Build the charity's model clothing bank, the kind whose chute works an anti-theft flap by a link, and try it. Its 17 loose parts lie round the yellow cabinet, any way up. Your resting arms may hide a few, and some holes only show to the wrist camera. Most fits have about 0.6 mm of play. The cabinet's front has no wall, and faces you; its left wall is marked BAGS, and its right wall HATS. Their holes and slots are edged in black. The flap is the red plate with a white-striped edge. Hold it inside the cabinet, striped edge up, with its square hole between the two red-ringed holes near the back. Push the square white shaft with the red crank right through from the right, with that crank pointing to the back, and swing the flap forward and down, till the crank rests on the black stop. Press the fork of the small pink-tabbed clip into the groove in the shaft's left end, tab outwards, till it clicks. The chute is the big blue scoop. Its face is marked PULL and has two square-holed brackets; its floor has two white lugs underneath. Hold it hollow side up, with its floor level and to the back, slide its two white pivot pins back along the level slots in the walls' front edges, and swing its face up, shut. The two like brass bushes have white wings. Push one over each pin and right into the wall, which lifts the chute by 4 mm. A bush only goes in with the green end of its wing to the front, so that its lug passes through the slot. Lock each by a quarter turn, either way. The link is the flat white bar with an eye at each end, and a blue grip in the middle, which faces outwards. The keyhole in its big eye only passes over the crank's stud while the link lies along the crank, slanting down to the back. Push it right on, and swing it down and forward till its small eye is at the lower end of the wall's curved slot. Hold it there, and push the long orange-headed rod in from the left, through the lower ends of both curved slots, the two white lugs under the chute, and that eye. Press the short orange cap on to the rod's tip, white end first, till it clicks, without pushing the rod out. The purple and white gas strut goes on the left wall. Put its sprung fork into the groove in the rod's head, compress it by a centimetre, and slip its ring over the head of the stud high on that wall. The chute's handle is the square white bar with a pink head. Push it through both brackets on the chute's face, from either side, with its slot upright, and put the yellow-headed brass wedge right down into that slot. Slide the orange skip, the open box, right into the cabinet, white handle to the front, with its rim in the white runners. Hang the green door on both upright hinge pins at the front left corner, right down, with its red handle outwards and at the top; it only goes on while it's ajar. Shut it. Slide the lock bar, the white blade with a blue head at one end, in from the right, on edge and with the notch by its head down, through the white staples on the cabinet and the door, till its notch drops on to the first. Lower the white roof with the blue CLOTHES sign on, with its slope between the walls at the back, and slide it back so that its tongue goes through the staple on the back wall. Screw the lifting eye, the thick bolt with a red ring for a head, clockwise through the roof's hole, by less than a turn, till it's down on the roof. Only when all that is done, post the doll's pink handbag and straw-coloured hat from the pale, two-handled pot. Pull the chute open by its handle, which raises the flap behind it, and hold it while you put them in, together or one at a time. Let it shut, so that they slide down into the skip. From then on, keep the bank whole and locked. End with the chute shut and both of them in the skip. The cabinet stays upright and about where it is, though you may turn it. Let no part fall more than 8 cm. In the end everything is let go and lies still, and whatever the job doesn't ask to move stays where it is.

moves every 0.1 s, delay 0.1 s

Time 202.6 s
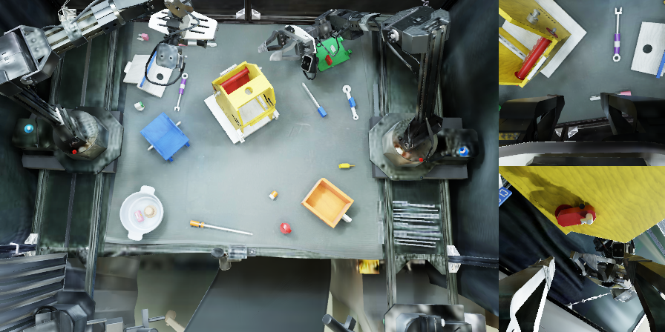C580 R507721368413498450538433436062 L463707367508600505598493483039

R465440511478514490500 L438537535501456509500
R455447512474515489500 L438537534501457508500
R447450516473517488500 L437537533501458508500
R440462520472518488500 L437537532501457509500
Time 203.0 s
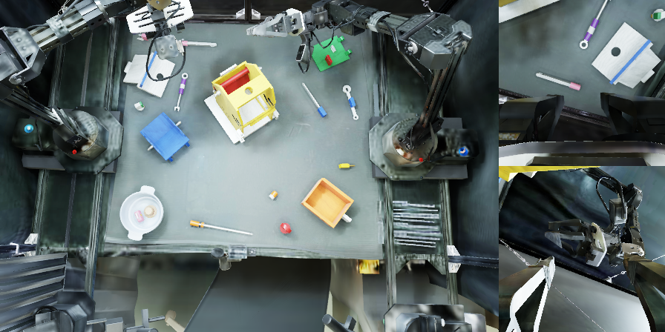C580 R495703373405500467516411456062 L444716380498599510593498536039

R436472521471519487500 L438536532501456509500
R434489522471519487500 L439536530501454509500
R434503523471519487500 L440537528500453509500
R437520521472518488500 L444536525500453509500
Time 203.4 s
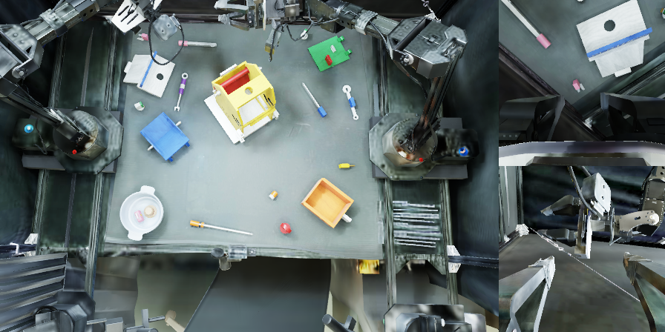C580 R474696382401509489492401491062 L425724391487599511561499580039

R440530519473517488500 L446534523500453509500
R446541517474516488500 L459529515499461508500
R450544514476515489500 L470522510499468507500
R456549512479514490500 L482515504498482505500
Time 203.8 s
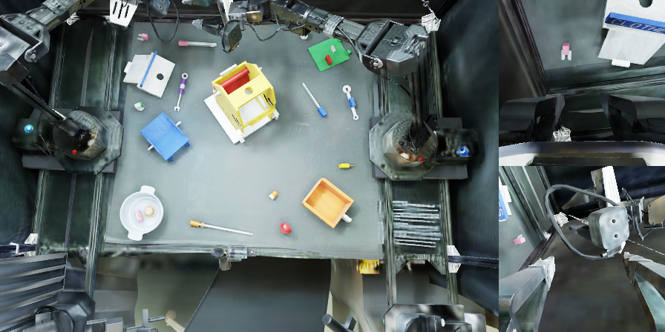C580 R455710389403524504478407531062 L410731399477597504512499599039

R460552510481513491500 L489512500498492504500
R466555507483512492500 L492510499498497503500
R471557506483511493500 L493511499497498503500
R477545503487509495500 L493510498497498503500
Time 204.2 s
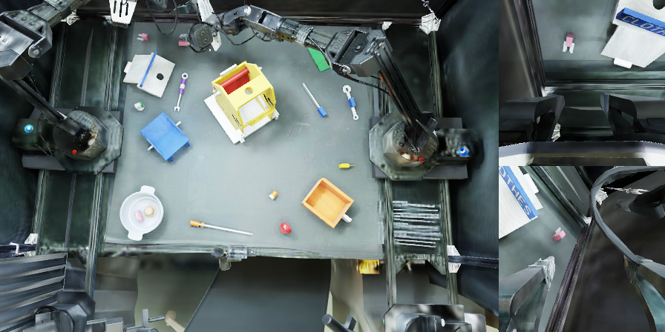C580 R444732394409539511474424559062 L408732400475597502502498600039

R482535501491507496500 L493510499497498503500
R487514500497503499500 L493510498498498503500
R490498498 L493511498497498503500
R492489498 L493510498498498503500
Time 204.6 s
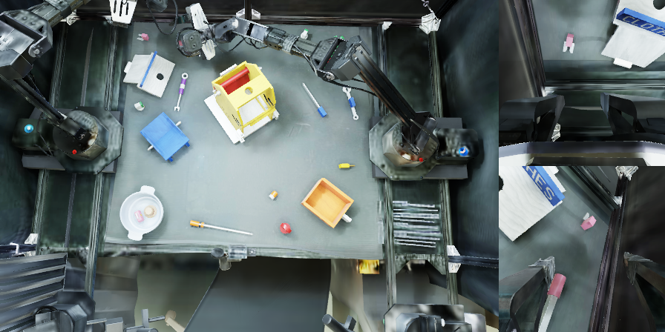C580 R440747396413547513474433569062 L408732400475597502502498600039

R493488497 L493510498497498503500
R493489497 L493510498497498503500
R493488497 L493511497497498503500
R493488497 L492510497497498503500
R493488497 L493510498498498502500
R493489496 L494510498498498502500
R493488496 L492510497497498503500
R493488496 L492510497497498503500
R493488497 L493511497497498502500
R493488496 L493511497497498502500
R493489497 L493510497497498503500
R493489497 L492510498497498503500
R493488497 L492510498497498503500
R493488497 L493510498498498503500
R493489497 L493510498498499503500
R493489496 L492510498498498503500
R493489497 L493510497497498502500
R493489497 L493510497497498502500
R493488497 L493510497497499503500
R493488497 L493510497497498503500
R493488497 L493510497497499503500
R493488497 L493510497498499502500
R493489497 L500518502498502502500
R493488497 L506525507499506502500
R495491497 L509538507498509503500
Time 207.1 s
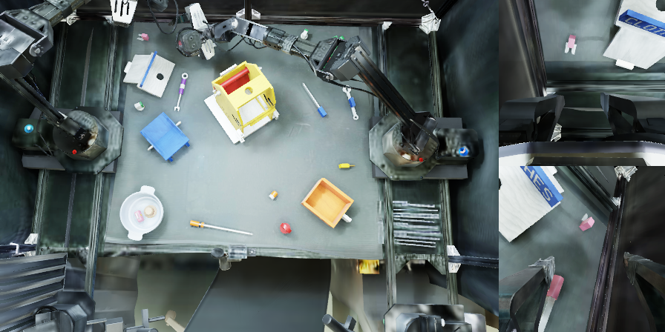C580 R440746396412546513474432569062 L409733401476597503503498600039

R496494497 L505532503498507503500
R497495498 L499522498497504503500
R497494499 L494516494497501503500
R498494499 L493514494496500503500
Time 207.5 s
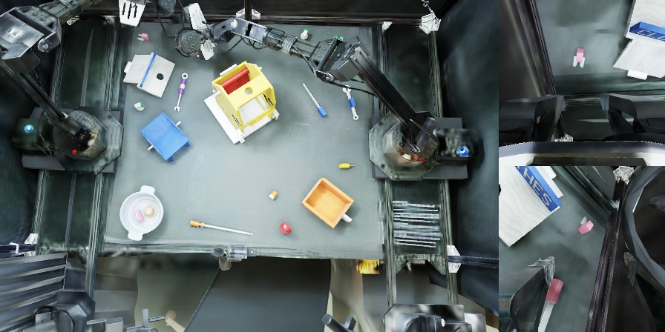C580 R439746395412546512474432569062 L412738404477597506510496599039

R498495499 L493514494496500504500
R498496499 L493513493496500504500
R497494498 L494512494497500503500
R497494499 L494512494497500503500
R497495498 L493512494497500503500
R497495498 L494512494497500503500
R498495499 L494512494497500503500
R498495499 L494512493496500503500
R498495499 L494512494496500503500
R498496499 L493512494497500503500
R498495499 L494512494497500503500
R498495499 L494512494496500503500
R498496498 L493512493496500503500
R498496498 L494512494497500503500
R498495500 L494512494497500503500
R498496499 L493512494497500503500
R499496500 L494512493497500503500
R498496498 L494512493496499504500
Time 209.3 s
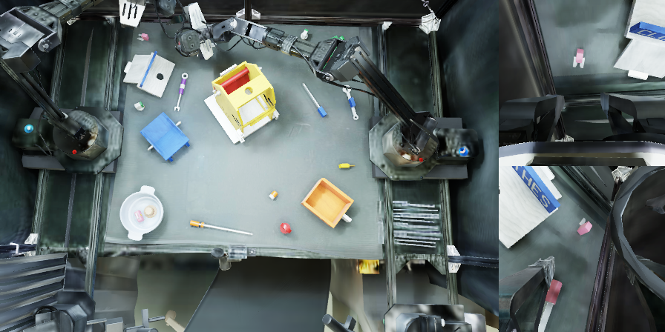C580 R439745395412545513475432569062 L412739404476597506510496599039

R499496499 L494511494497500503500
R498497498 L494511494497500503500
R498496498 L494511495497500503500
R499496499 L493512494497499503500
R510494499 L494511494497499503500
R523494501 L494511494497500503500
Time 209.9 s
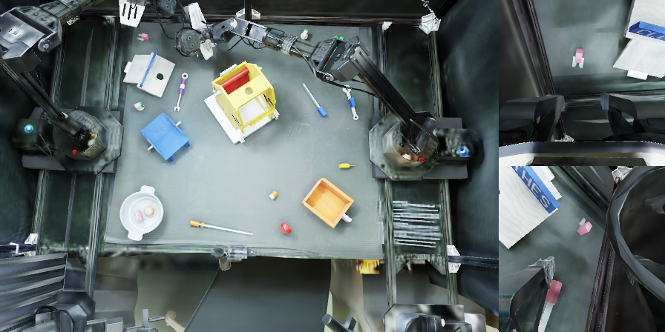C580 R439746395412545512474432569062 L412739404476597506510496599039

R531487503 L494513494496500504500
R536483507499503501500 L494515494496500504500
R538485511498503501500 L497527495496504505500
R538486509498502501500 L501540495495507505500
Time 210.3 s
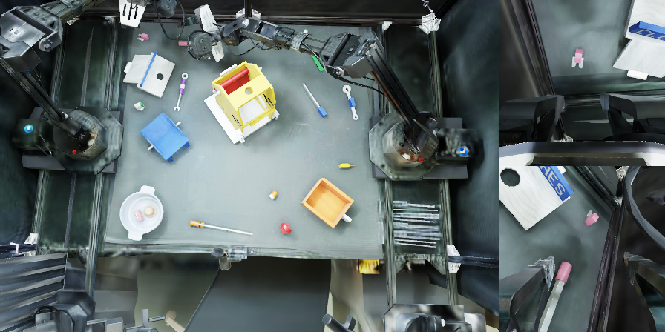C580 R448745394412546512473431568062 L412740404476597506511497599039

R526490507 L501547493494509506500
R513491503 L500545493495508506500
R506493502 L497539492495506506500
R503494499 L494534492495504505500
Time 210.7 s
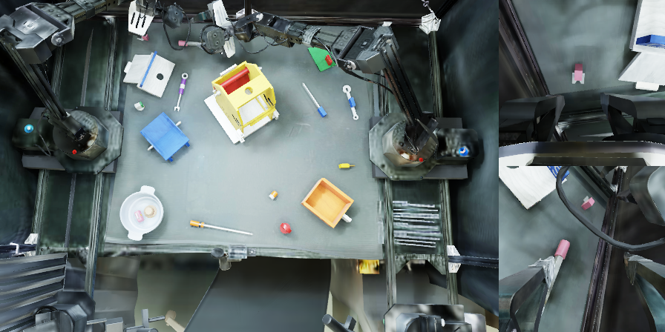C580 R456743396412546513475432569062 L415751404473596506519500598039

R502494500 L490530493496502504500
R502493500 L488527492496501504500
R502494500 L488522492496501504500
R502494500 L488520492496500504500
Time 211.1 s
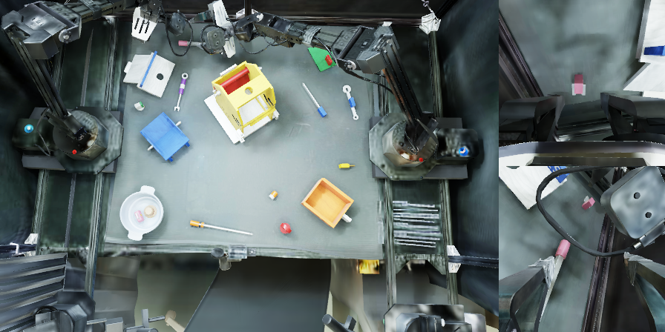C580 R456743396412546513475432569062 L415757405473596506522500597039

R502493500 L488519492497500503500
R502494500 L487520492497500503500
R502493501 L486521492497499503500
R502493500 L485521492496499504500
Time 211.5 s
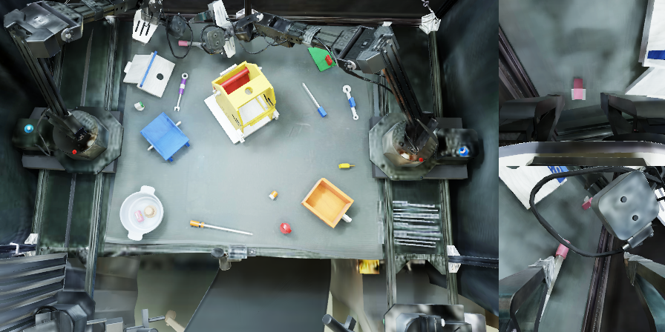C580 R456743396412546513475432569062 L415759405473596506524500597039

R502493500 L486518493496499504500
R502494500 L487515492496499504500
R502493500 L488513492497499503500
R502493500 L488513492497499503500
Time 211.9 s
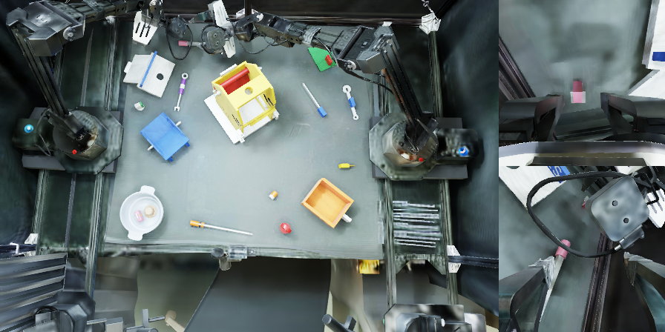C580 R456743396412546513475433569062 L414761405472596506524501597039

R502493500 L488512492497499503500
R502494500 L488512491496498503500
R502493500 L487511492496498504500
R502495501 L487511492497499504500
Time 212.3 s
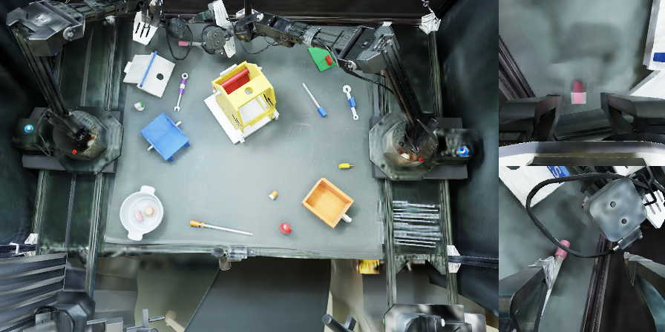C580 R456743396412545512475432569062 L414762405473596506524501597039

R502496501 L488511492497499503500
R502496501 L489511492497499503500
R502496501 L488511492497499503500
R502497501 L488511492496499503500
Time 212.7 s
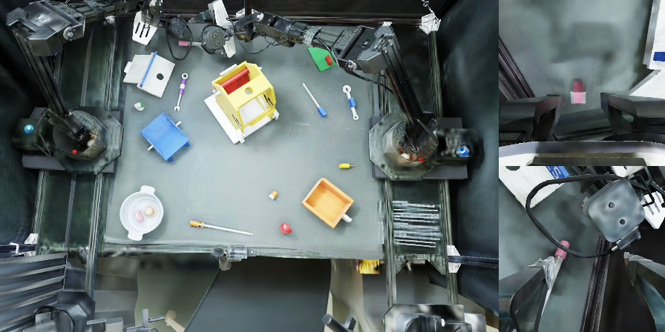C580 R456743395412545512475432569062 L414762405472596506524501597039

R502496501 L488510492496498503500
R502496501 L489510492497498503500
R502497501 L489511492497499503500
R501496502 L489511492497499503500
R502496501 L489510492497499503500
R502497501 L488511492497499504500
R501496501 L489511491496499503500
R501496502 L489510492497499503500
R501496501 L489510492497499503500
R501495502 L489511492496498503500
R501495502 L489511492496498503500
R502496501 L490510492497499503500
R501496502 L489510493497499503500
R502496503 L489510492497499503500
R502497501 L491513494497499503500
R501496502 L491515495497498503500
R501496502 L492517496497498503500
R502497502 L492517496497499503500
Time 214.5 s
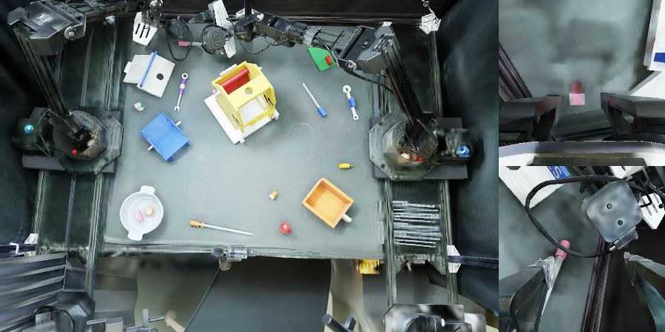C580 R456743395412545512475432569063 L414763404472596505524502597039

R502496501 L491517496498499502500
R501496502 L491516496498499502500
R501495502 L489516495498498503500
R501495501 L486518494497498503500
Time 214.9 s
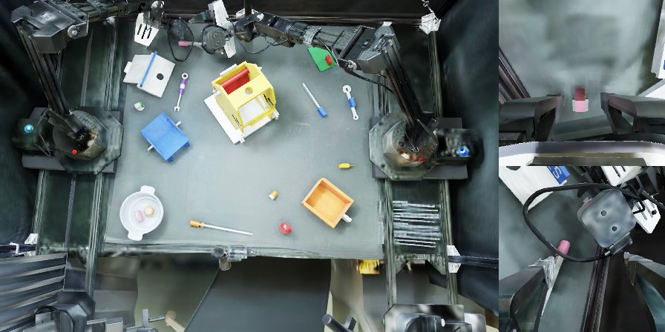C580 R456743395412545512475432569063 L415765405473596506524501597039

R501496501 L486517493497499503500
R501496502 L487514493497498503500
R501495501 L487513491497499504500
R501496501 L487513491496499504500
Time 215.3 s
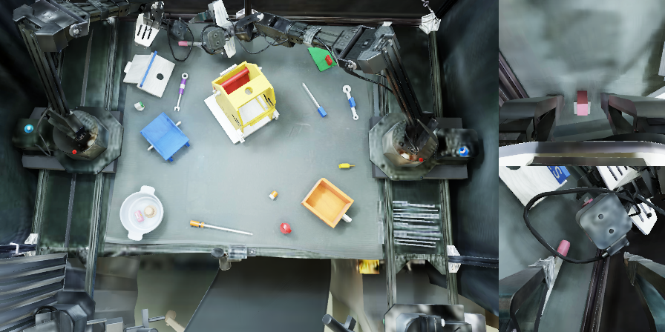C580 R456743395412545512475432569063 L414766406473596506524500597039

R501496502 L488512491496499503500
R502495502 L488512491496499503500
R502497501 L489512491497498503500
R501496502 L488511491497498503500
R501495502 L488512491497499503500
R501496501 L488512490496499503500
R501496501 L488512491496499503500
R501496501 L500500500500500500500
R501495501
R501496502 L498501499
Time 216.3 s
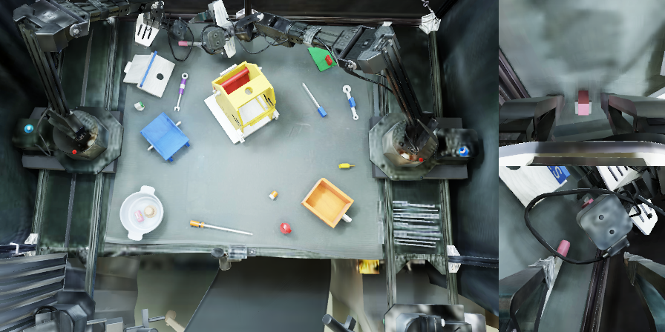C580 R456743395412545512475432569063 L415766407473596507524500597039

R501496501 L495504496
R501496502 L495504496
R501496502 L495504495
R502497501 L495504496499500501462
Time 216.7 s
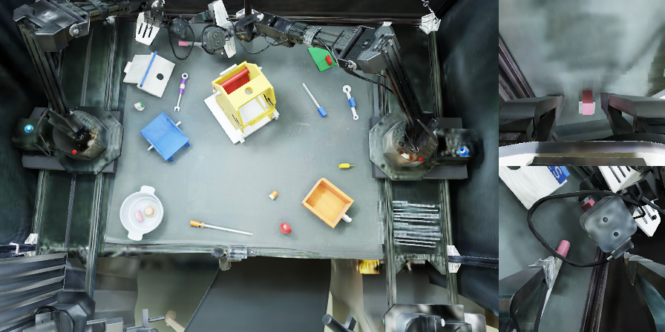C580 R456743395412546512475432569063 L415766407474596507524499597039

R501495502 L495504496499500501462
R501496502 L494505495498500502476
R502496501 L494505495498500502489
R502496501 L494505495498500502489
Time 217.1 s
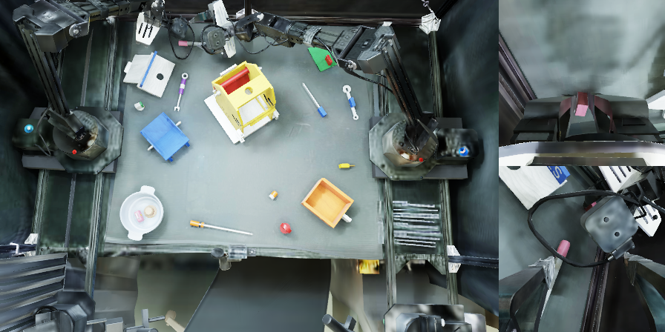C580 R456743395412545512475432569063 L415766407474596508524499597012

R501496502 L494505495498500502489
R501496502 L494505495
R501496501 L494505495
R501496501 L494506495
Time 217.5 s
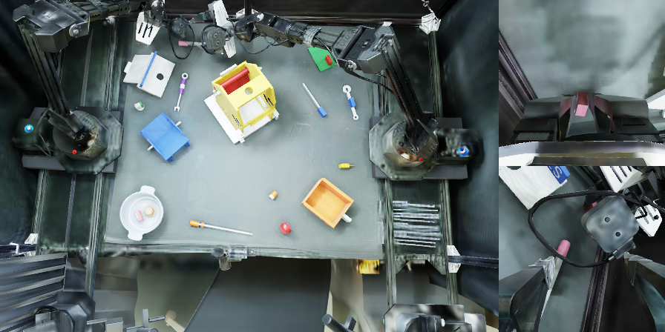C580 R456743395412546512475432569063 L415765407474596507524499597012

R501495501 L494506495
R501496502 L494506495
R501495502 L493506494
R501495501 L494506495
R501495501 L494505495
R501496502 L494506494
R501495501 L494506495
R501495501 L494505495
R501495501 L494506495
R501496501 L494506495
R501495502 L494505495
R501497502 L494506494
R502498501 L494506495
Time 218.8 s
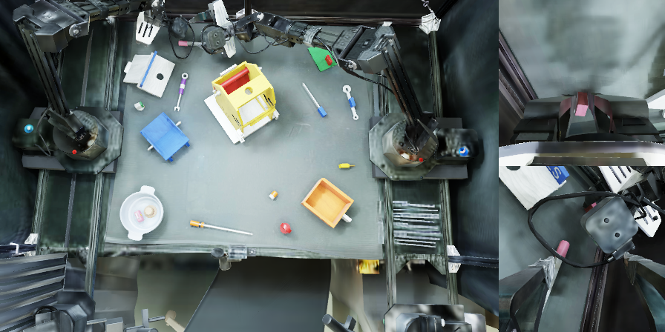C580 R456742395412545512475432569063 L416765407474596507524499597012

R501497501 L494506494
R501497501 L494506495
R501497501 L494506495
R501497502 L494505495
R501497502 L494506494
R501497501 L494505494
R501496501 L494505495
R501497502 L494505494
R501497501 L494506494
R500499501 L495499495
R498500500 L495493496
L497482496499500500490
L498474496
L503469488500496493490
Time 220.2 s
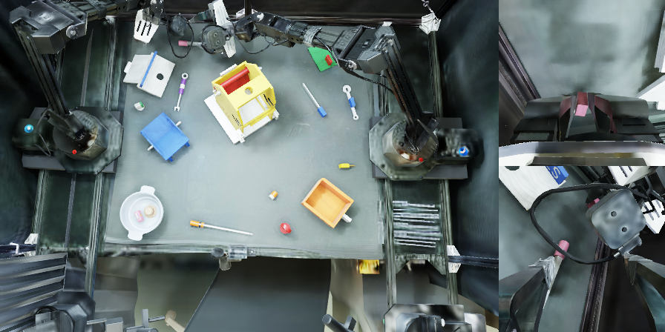C580 R456742396412545513475432569063 L415761407474596507524500597012

R498500498 L508467480501494488490
R496488501501501502500 L515464468502490479490
R493474503502502504500 L520463459502487473490
R489450505504503508500 L526460457504486469490
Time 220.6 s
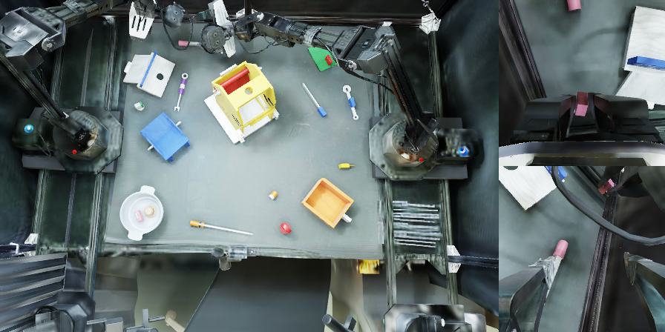C580 R456742396412545514476432569063 L421747400492599509515493599012

R486431507505505512500 L528458460505485466490
R486421505505506514500 L529458464506485465490
R488421503505507514500 L528457468507485465490
R491420502504507514500 L527454474509485465490
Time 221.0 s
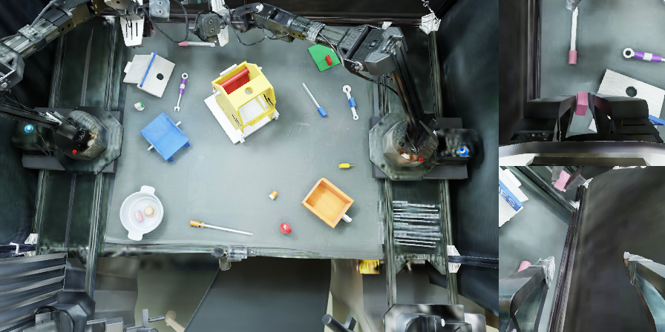C580 R452722399408533521489427567063 L432729388532593520493481598012

R494420501504508514500 L526452477509486465490
R498420500502508514500 L523449482510487465490
R499421497501508514500 L520447485510487466490
R503420496499509515500 L517445489510488466490
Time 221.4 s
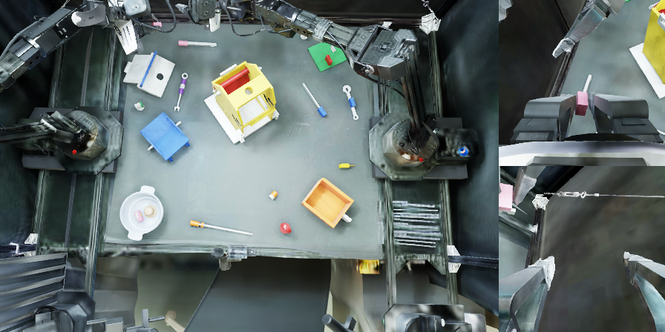C580 R450697400407518531507424565063 L442706381564565541468474591012

R506420496498510515500 L515444491509488466490
R510421493496511515500 L511445493508488465490
R513422490494511515500 L510445493508490465490
R519426487489513516500 L517454491503491465490
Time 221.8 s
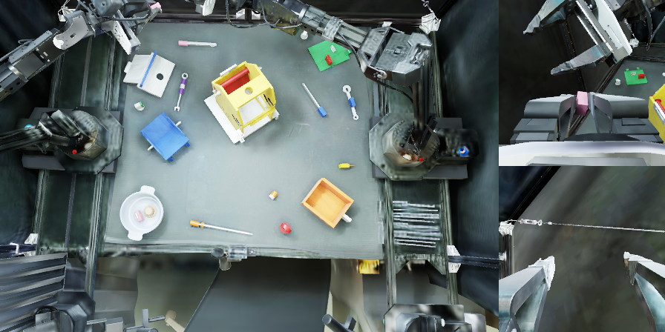C580 R453672399410504543528430565063 L447680377578524557446481582012

R523426484485514517500 L526464488499492464490
R527448473474515513500 L539501482493496476490
R529472465464516508500 L547535477490499490490
R524504456461513500500 L547560475489501502490
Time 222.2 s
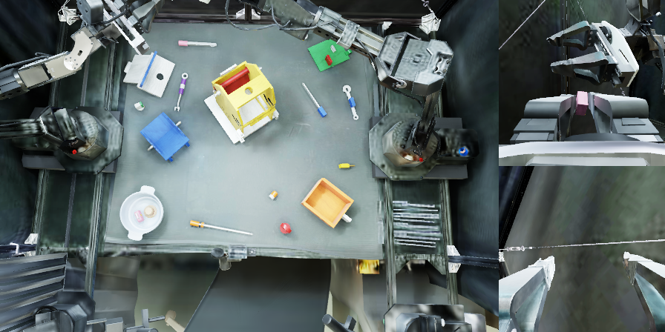C580 R461651393419502559551453572063 L457665370578491562438505578012

R518528451462509495500 L542570473490502508490
R512545453467506489500 L533575473491503512490
R510552456471504487500 L527577471492503515490
R508558459476502484500 L519579470494503517490
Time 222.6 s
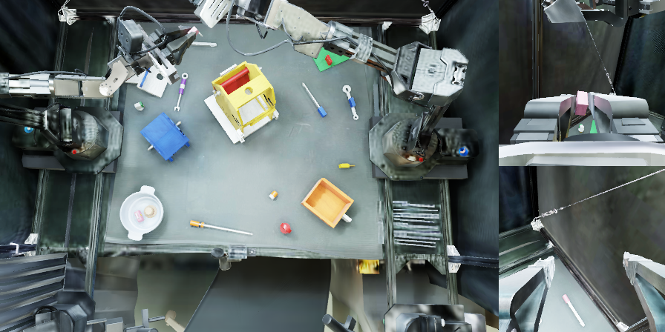C580 R468661377428534560558484580063 L470683360580502560441512579012

R507559459479500484500 L514580469496503518490
R508562461481500482500 L506579471497503519490
R508566461482499481500 L500577473498503519490
R510569463484499480500 L496563483499502515490
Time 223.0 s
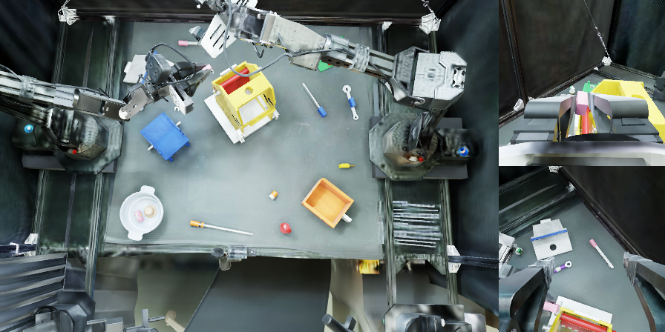C580 R471679363437561547558497582063 L475707349581520556442507581012

R511573465486499478500 L496551491500501510490
R513573467487499478500 L496536498501500506490
R515573467488498478500 L495529500502500505490
R514564474491498481500 L496521499502501505490
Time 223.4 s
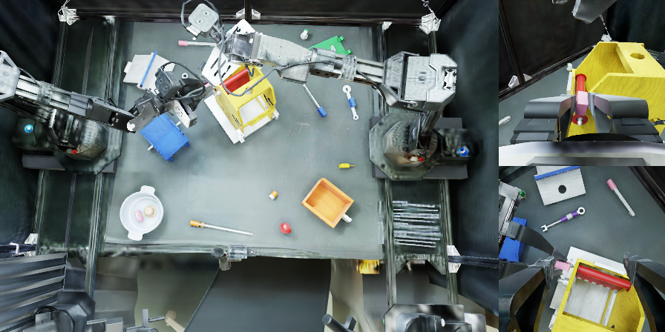C580 R475700351453581533557499582063 L474719345579527554443505582012

R513554480494499483500 L496516500502501504490
R508535490497499489500 L496515500502501504490
R504522496499499494500 L496514501502500504490
R501514498500499497500 L496515500502500504490
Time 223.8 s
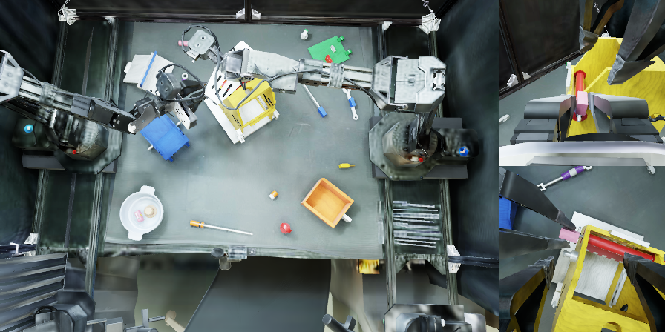C580 R479714344465590526556498583063 L474720345580527554443504582012

R501512501501499497500 L496514501501500504490
R500510501 L495514501501500504490
R500510501 L496514500501501504490
R500511500501499497500 L496514501501500504490
R500510501 L495513501501500504490
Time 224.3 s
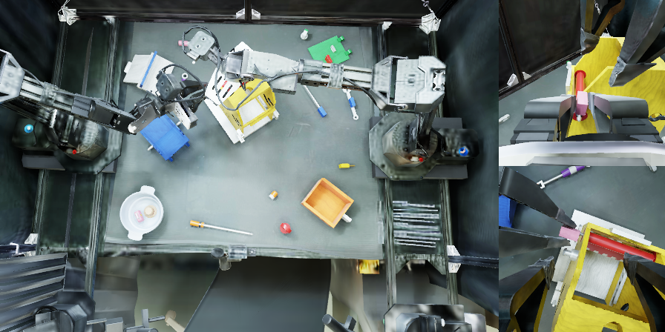C580 R479715344465590526556498583063 L474721345580527554443504582012

R500508500 L495513501502500504490
R500506501 L496513501502501504490
R500505501 L496513501502500504490
R500505501 L495513501501500504490
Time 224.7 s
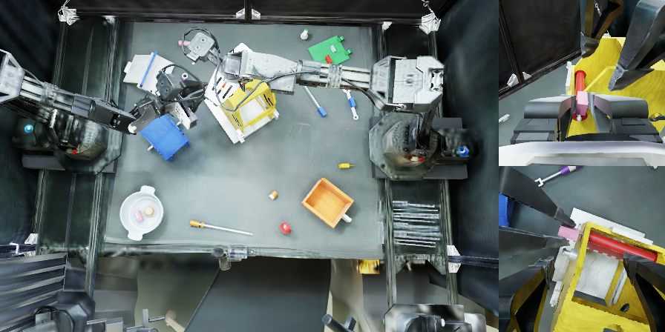C580 R479716344466591526556497583063 L474721345580527554443504582011

R499504501 L496514501501500504490
R500506501 L496513501501500504490
R499505501 L496513500502501504490
R500505500 L496513500502501504490
R500505500 L496513500502501504490
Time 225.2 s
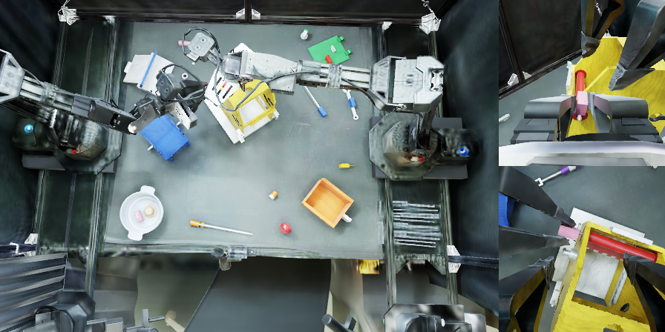C580 R479716344467591526556497583063 L474721345580527554443504582011

R499505500 L496513500501501504490
R500505500 L496513501501500504490
R500504500 L496513501502500504490
R499504500 L496513501502500504490
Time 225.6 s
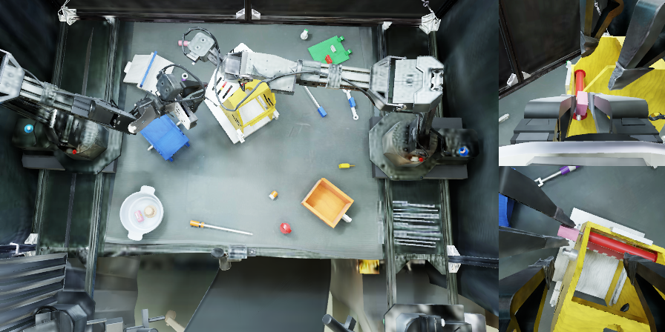C580 R479716344467591526556497583063 L474721345580527554443504582011

R500505501 L496512501502500504490
R500505501 L496513501501500504490
R499505501 L496513500502501504490
R500505501 L496512501502501504490
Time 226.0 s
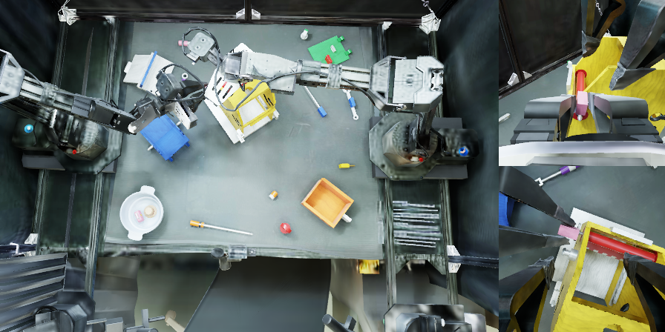C580 R479716344467591526556497583063 L474721345579527554443504582011

R500504501 L498512500501501504490
R500505500 L500511501501502503490
R500504501 L502510501501502503490
R500505500 L502510503501501503490
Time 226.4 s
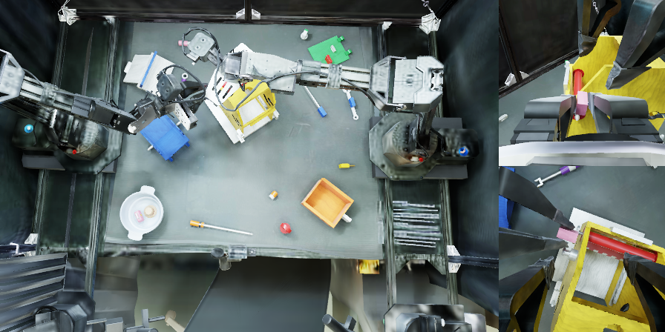C580 R479716344467591526556497583063 L475721344580527553444504583011

R500505501 L501512504501501503490
R499504501 L500513504501500503490
R499504500 L499514504501500503490
R500503500 L498513503501500503490
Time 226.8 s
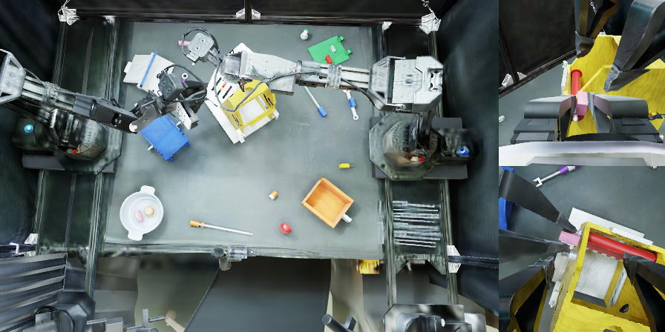C580 R479716344467591526556497583063 L476721344581528552445504584011

R500503501 L498511504502500503490
R499502500 L497511503502499504490
R500502500 L497511504501499504490
R500502500 L498511503501499503490
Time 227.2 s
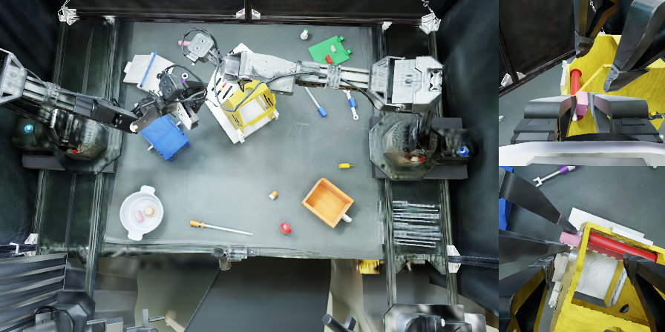C580 R479716344467591526556497583063 L476722345581528552445505584011

R500502500 L498511502501500503490
R500502501 L498510503502500503490
L498510503502500503490
R500502500 L498510503502500503490
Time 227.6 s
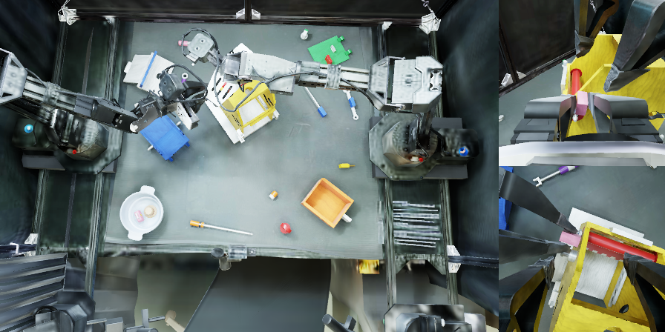C580 R479716344467591526556496583063 L476722344581528552445504584011

R500502500 L497510503501499503490
R500502499 L497510503501499503490
L497510503501500503490
R500502499 L498510503502500503490
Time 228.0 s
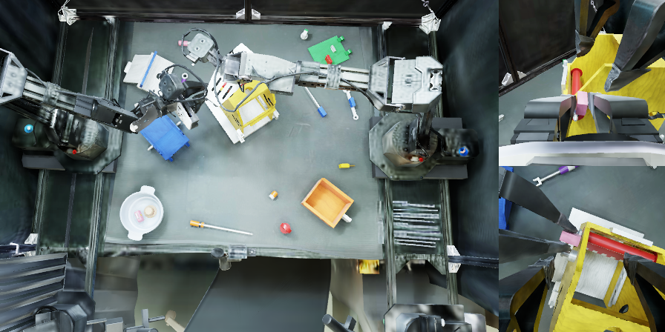C580 R479716344467591526556496583063 L476722345581528552445505583011

L498510503502500503490
L497509503502499503490
R500502500 L497510503501499503490
R500502500 L498510503501500503490
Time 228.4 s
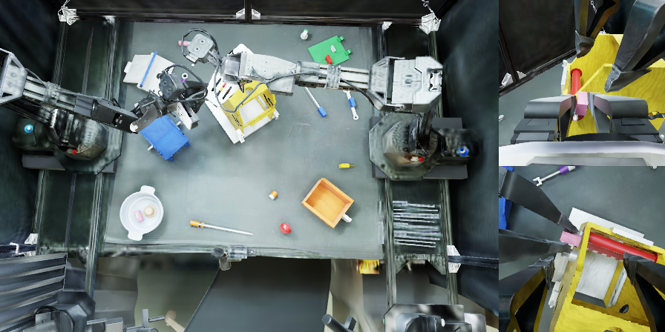C580 R479717344467591526556496583063 L476722345581528552445505583011

L498511503501500503490
L498510503502500503490
L498510503502500503490
L498510503502500503490
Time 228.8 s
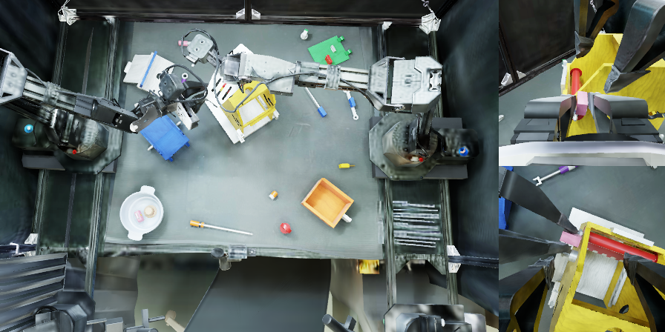C580 R479717344467591526555496583063 L476722345581528552445504584011

L497510503501499503490
L498510503502500503490
L498510503501500503490
L498510503502500503490
L498510503501500503490
L497509503502499503490
L497510503499499501490
L497509505497499499490
L497509505496500499490
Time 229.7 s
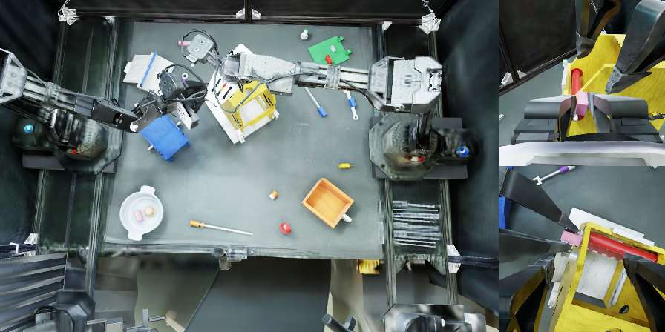C580 R479717344467591526555496583063 L476722345581528552445506583011

L495511506496500499490
L494512506496500499490
L493512507496499499490
L493512508496499499490
